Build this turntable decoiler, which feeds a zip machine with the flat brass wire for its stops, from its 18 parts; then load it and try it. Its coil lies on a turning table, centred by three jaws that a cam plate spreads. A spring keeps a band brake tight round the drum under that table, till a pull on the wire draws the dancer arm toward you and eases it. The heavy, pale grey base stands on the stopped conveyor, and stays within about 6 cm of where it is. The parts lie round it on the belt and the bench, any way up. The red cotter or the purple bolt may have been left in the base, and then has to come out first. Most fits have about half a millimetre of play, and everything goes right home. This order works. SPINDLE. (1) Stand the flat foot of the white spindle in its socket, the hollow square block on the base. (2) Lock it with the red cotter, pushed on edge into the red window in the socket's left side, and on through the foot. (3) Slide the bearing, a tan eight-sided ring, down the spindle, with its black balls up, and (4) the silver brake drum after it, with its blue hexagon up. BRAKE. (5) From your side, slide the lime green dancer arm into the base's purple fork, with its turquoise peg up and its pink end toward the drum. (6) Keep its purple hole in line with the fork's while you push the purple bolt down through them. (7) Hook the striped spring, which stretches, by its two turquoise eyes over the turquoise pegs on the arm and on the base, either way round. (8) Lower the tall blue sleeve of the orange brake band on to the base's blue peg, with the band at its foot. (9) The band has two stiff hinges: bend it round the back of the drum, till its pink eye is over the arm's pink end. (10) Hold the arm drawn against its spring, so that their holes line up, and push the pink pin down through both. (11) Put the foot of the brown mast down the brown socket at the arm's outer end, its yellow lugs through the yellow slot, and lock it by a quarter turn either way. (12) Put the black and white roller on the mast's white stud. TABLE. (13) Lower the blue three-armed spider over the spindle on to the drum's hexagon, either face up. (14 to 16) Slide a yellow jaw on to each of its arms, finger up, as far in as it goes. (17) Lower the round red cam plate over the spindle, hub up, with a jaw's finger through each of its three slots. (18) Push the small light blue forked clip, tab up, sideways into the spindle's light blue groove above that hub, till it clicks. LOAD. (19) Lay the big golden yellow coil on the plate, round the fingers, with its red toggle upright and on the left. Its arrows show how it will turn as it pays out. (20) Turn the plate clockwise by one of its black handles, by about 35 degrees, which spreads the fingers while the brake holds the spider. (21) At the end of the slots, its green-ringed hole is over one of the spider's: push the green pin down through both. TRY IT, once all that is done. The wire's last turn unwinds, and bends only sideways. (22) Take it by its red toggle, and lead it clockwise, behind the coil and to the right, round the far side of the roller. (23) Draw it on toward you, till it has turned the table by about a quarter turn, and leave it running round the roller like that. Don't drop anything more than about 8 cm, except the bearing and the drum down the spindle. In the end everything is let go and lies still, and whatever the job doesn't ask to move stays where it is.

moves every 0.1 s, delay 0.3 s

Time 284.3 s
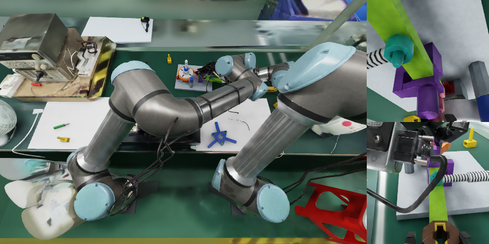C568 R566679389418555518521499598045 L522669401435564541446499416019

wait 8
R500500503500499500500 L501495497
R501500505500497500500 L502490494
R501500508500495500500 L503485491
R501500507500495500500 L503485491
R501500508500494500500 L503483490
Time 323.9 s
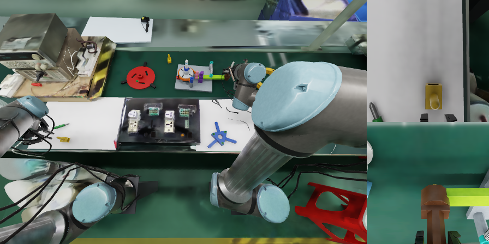C568 R569664399500571570400499500028 L334670299500600500497500400020

R500485483
R500485483
R500489487
R500493491
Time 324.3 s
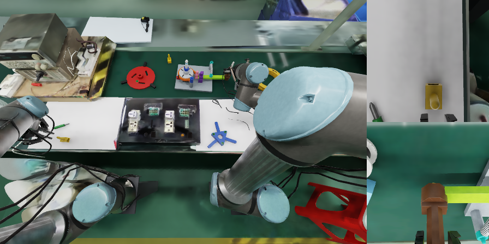C568 R569661396500571570400499500028 L334670299500600500497500400020

R500497494
R500499496
R500501498
hold
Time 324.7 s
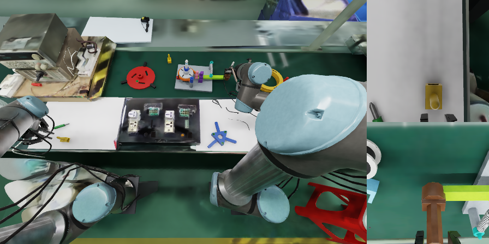C568 R569658393500571570400499500028 L334670299500600500497500400020

hold
hold
hold
R506500497497503501500
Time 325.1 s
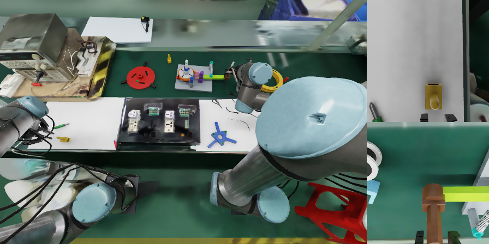C568 R569657392500571570400499500028 L334670299500600500497500400020

R519499488491509504500
R531496478485515506500
R533493474484517506500
R526493478487514505500
R517495485491509503500
R510496491495505502500
R505497496498503501500
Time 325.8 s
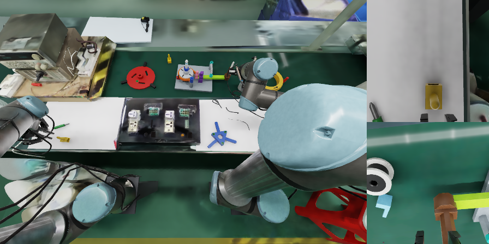C568 R574658388503578562401496510028 L334670299500600500497500400020

R503497498
R502497500
R501498500
hold
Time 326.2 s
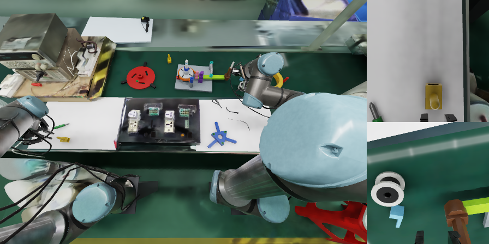C568 R578657385505582557401494516028 L334670299500600500497500400020

hold
hold
hold
R504505503498502500500
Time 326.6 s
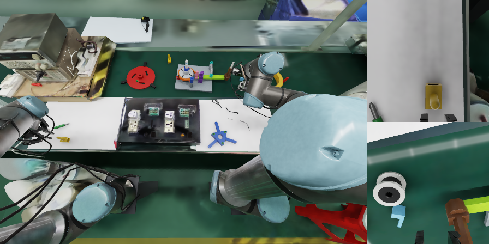C568 R578656385505582557402494517028 L334670299500600500497500400020

R515518507492508503500
R530536512484517505500
R544553514476525507500
R553563512471531507500
R553563509471531505500
R544552505475526504500
R531536502483518502500
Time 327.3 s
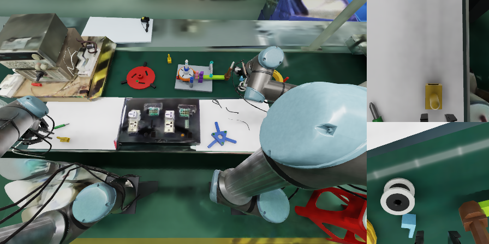C568 R584663388508588547405493529028 L334670299500600500497500400020

R518522500489511501500
R510513499494506500500
R504507499497503500500
R502505499
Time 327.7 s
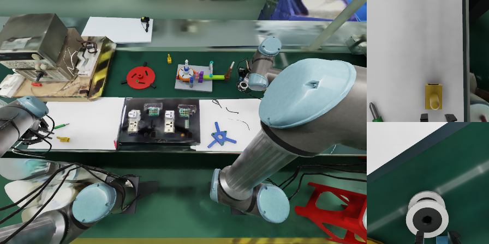C568 R595675390513596526414498551028 L334670299500600500497500400020

R501503499
R500503499
hold
hold
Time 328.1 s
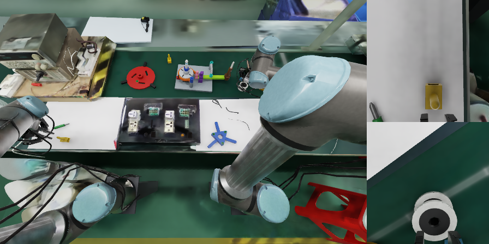C568 R597677390514596522416500554028 L334670299500600500497500400020

hold
hold
hold
R499505499500500500540
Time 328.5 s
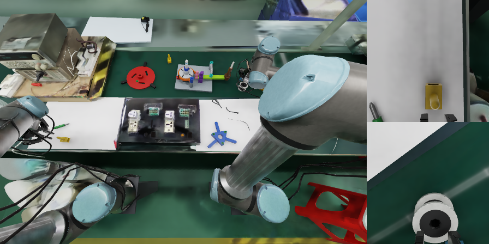C568 R597678389514597522416500554028 L334670299500600500497500400020

R498509498500500500540
R498513497500500500540
R497516496500500500540
R497516496500500500529
R497515496500500500515
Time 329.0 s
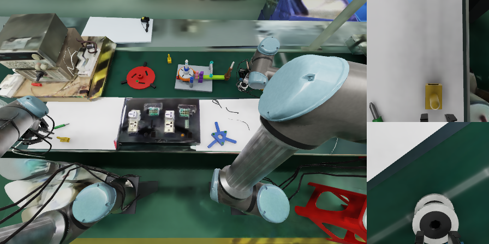C568 R597679389514597522416500554033 L334670299500600500497500400020

R497514497
R497513497
R498512499
R499511500
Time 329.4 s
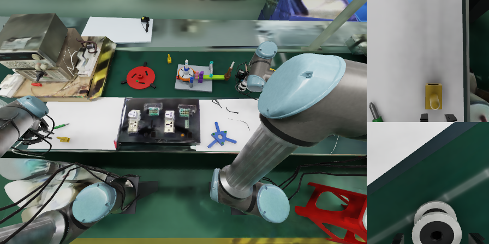C568 R596683388514597522416500554068 L334670299500600500497500400020

R499509500
R500508501
R500508501
R500507501
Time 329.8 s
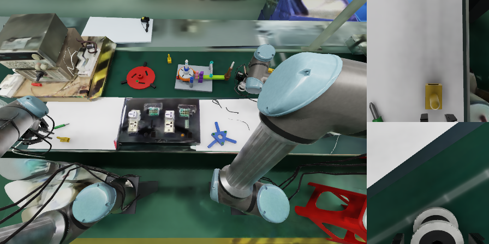C568 R596685388514597522416500554068 L334670299500600500497500400020

R500507501
R500506501
R500505501
R500505501
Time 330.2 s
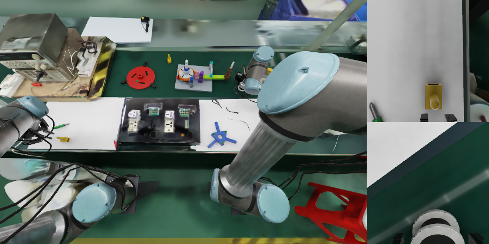C568 R596687388514597522416500554068 L334670299500600500497500400020

R500504501
R500504501
R500504500
R500504501
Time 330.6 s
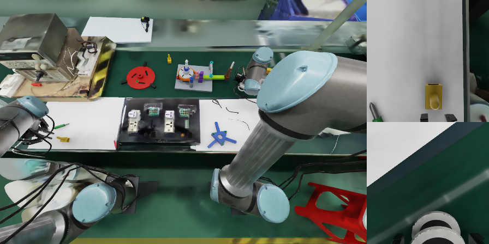C568 R596689388514597522416500554068 L334670299500600500497500400020

R500504501
R500504500
R500504500
R500504501
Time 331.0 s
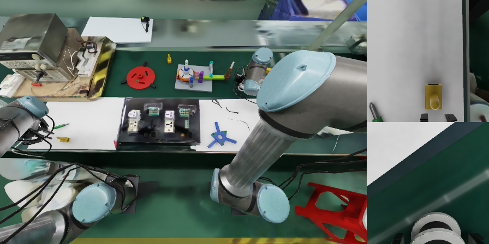C568 R596690389514597522416500554068 L334670299500600500497500400020

R500504500
R500503500500499500460
R500502500500499500460
R500501500500500500460
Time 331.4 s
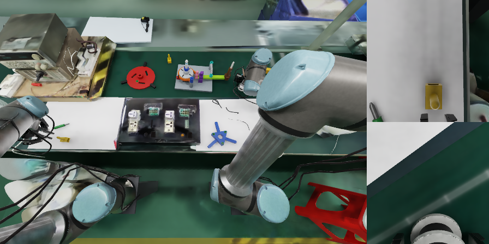C568 R596691389514597522416500554068 L334670299500600500497500400020

hold
R500500500500500500460
R500500500500500500460
R500500500500500500460
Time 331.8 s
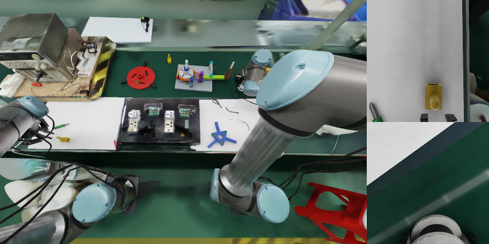C568 R596691389514597522416500554055 L334670299500600500497500400020

R500500500500500500460
hold
hold
hold
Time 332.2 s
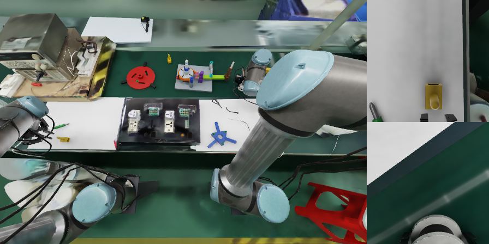C568 R596691389514597522416500554054 L334670299500600500497500400020

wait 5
R500494500
R500488500
R500483500
R500477501
R500474502
R500478501
R500484501
R500489501
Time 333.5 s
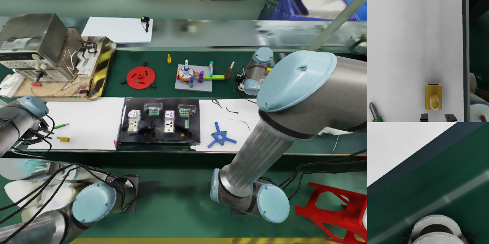C568 R596688388514597521416501554054 L334670299500600500497500400020

R500493501
R500495501
R500496502
R500497502
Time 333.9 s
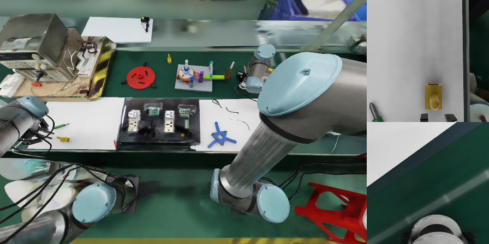C568 R596685388514597521416501554054 L334670299500600500497500400020

R500498501
hold
hold
hold
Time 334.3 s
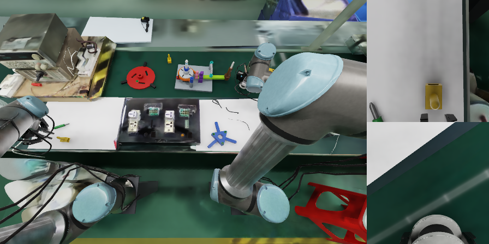C568 R596684389514597522416500554054 L334670299500600500497500400020

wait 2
R501496502500501500490
R501484506500506501490
R502466512499512502490
R502445518499518502490
R502424520498524502490
R500408519498528502490
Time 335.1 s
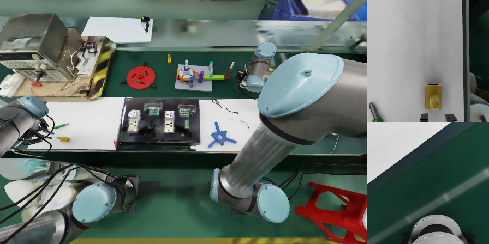C568 R596682389514597522417500555054 L334670299500600500497500400020

R498399515498530502490
R497398509499530501490
R496407503499526501490
R496426499500521500490
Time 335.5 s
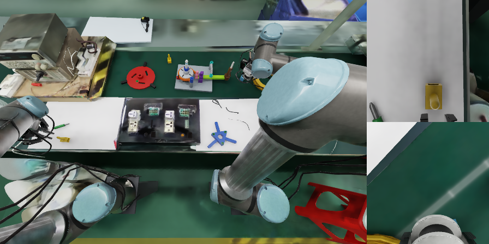C568 R597666394516597517428500569054 L334670299500600500497500400020

R497450498500514500490
R498470498500508500490
R499484499500504500490
R500492499
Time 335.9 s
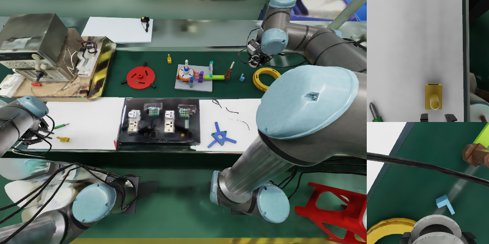C568 R596644396519597513445500584054 L334670299500600500497500400020

R500496500
R500498500
hold
hold
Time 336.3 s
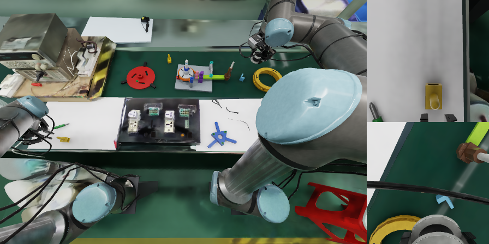C568 R595639395519597512449500586054 L334670299500600500497500400020

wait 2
R493502502500502500490
R475505506500506500490
R451510512500511500490
R431515515500516499490
R421518515500518499490
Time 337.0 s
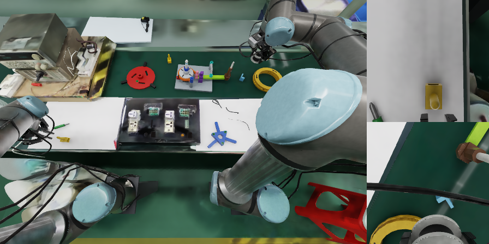C568 R595638395519597512450499587054 L334670299500600500497500400020

R429516512500516499490
R449512508500512499490
R468509505500507499490
R483506503500504499490
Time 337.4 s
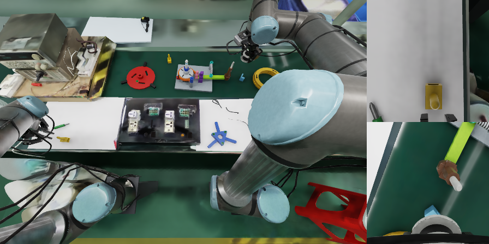C568 R581641398521597510460499592054 L334670299500600500497500400020

R492504501
R496503501
R499503500
R500502500
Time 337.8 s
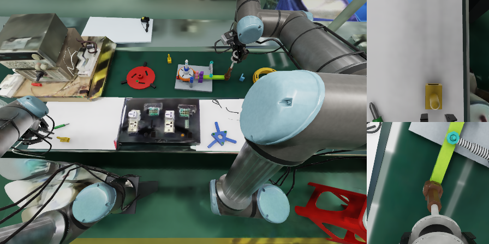C568 R571643400523597508467499594054 L334670299500600500497500400020

hold
hold
hold
hold
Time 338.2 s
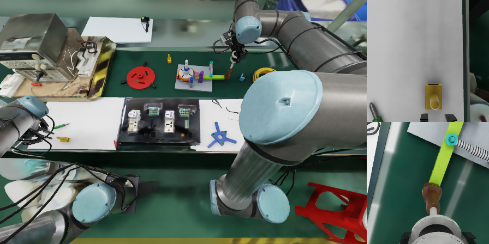C568 R570643400523597508468500595054 L334670299500600500497500400020

hold
R500501500
R500502500
R500503500
R500504500
R500505499
R500504499
R499504499500499500490
R499504500
R499504500
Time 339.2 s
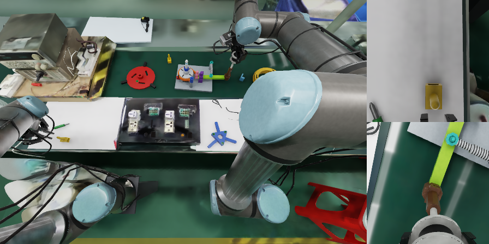C568 R570644400523597508468500595054 L334670299500600500497500400020

R499505500
R499505500
R499504500
R499503500
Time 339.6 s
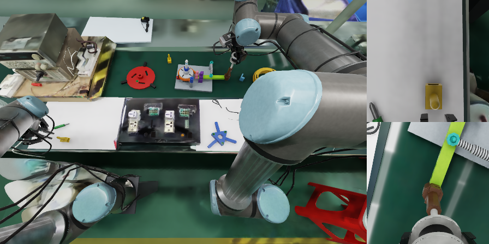C568 R570645400523597508467500594054 L334670299500600500497500400020

R499502500
R499501500
hold
hold
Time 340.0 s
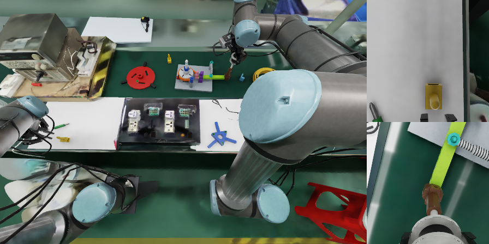C568 R570646400523597508467500594054 L334670299500600500497500400020

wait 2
R500503500
R501506500
R501510500
R500512500
R500513500
R500514500
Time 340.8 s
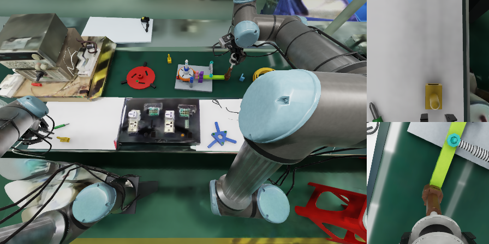C568 R570646400523597508467500594054 L334670299500600500497500400020

R500511500
R500511500
R500510500
R500510500
